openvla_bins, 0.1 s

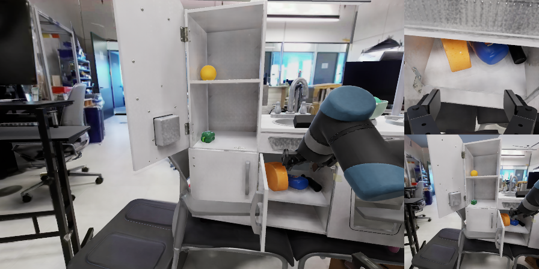R 300 98 592, 13 54 83, 99 0 -16, 65. Camera 415, -3 -97 -25

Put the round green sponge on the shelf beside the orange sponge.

138 104 126 129 134 133 197
